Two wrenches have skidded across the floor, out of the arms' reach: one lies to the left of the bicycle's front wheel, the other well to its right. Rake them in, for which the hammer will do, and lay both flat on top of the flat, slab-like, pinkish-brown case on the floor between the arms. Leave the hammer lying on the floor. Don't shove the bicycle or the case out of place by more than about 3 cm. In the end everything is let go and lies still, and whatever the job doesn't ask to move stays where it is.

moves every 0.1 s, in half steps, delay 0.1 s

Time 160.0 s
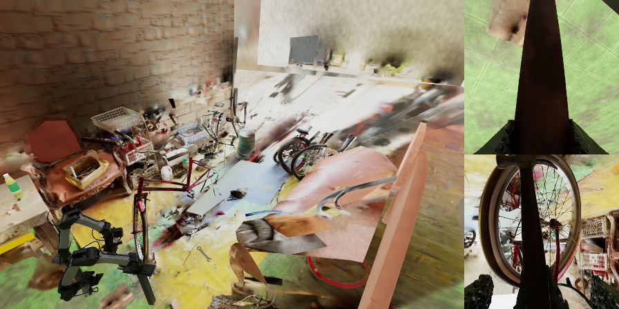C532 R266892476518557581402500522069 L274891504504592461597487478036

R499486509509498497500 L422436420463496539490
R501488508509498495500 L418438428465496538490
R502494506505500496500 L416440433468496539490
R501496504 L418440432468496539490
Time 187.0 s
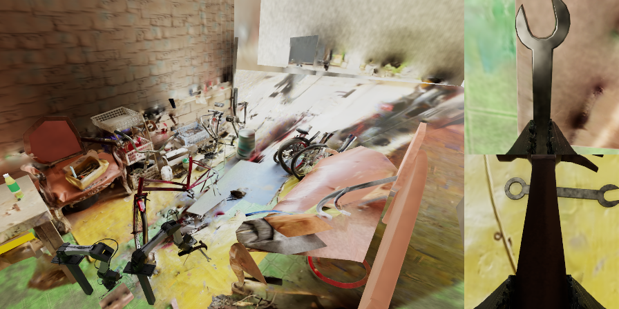C532 R409964572526589537573507432035 L256976491497600499579502439010

R551514500498518477490 L507510491499512492491
R549508501498516477490 L509510495499510492491
R547504500498514477490 L509510497499508492491
R546500498499512475490 L508510499499506492491
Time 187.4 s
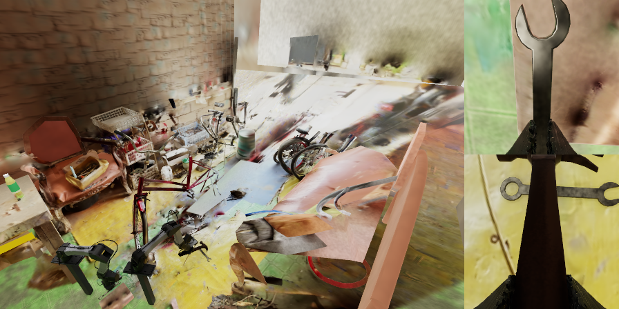C532 R410966573526590536571507430035 L256976490497600499578502437010

R547498500499512475490 L508510499499506492491
R547498500499512475490 L508510499499506492491
R547498500499512475490 L504508499500504494491
R544496499500512477490 L500506500
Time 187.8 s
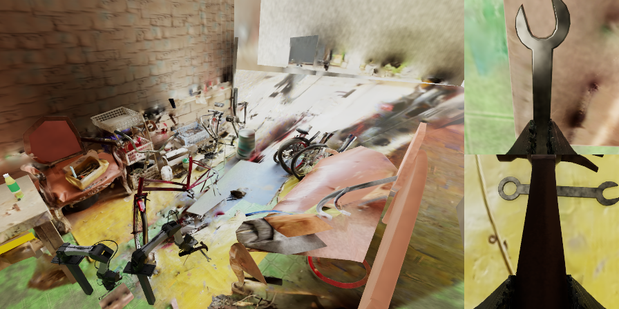C532 R410967572527590535571506430035 L257976490499600499577500436010

R539490501503510478490
R536486506504508482490
R532484512505506483490
R523484511504504488490
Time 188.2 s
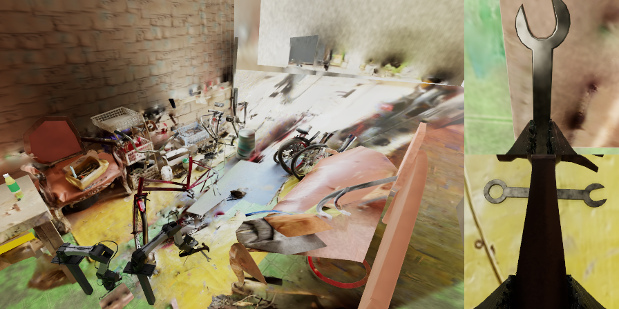C532 R413968571533588533569501427035 L257977490501600499576499435010

R514490508504502492490
R505496502
hold
hold
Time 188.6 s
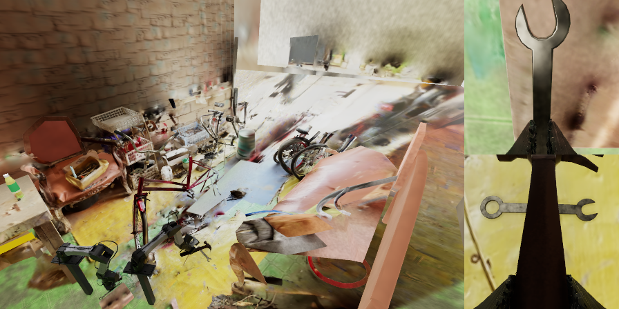C532 R416966573538586534568499426035 L257977490501600499576499435010

R497502497
R501510497493500509490 L503520501
R503518497487498516490 L508542504501500502491
R505530496477498525490 L514562503
R502542489471496532490 L520568503501502502491
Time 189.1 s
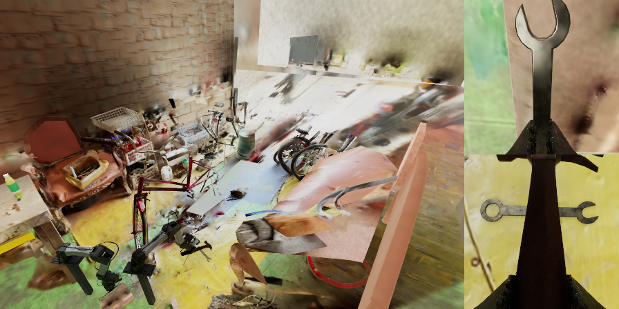C532 R418966575538587533568499426035 L256981490500600499576499435010

R490552472465496538490 L514554503
R471558455463494543490 L504544505
R450558437461492544490 L498526505
R434554428463492543490 L491516505500500506491
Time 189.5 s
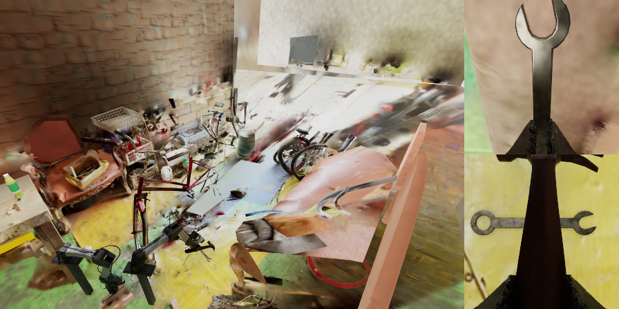C532 R425969578530592525566498425035 L260991490502600499575498434010

R420546414466490540490 L493508505500500506491
R418536409471490536490 L499506503
R416526399477490532490 L499504503
R413518389481488528490 L497504503
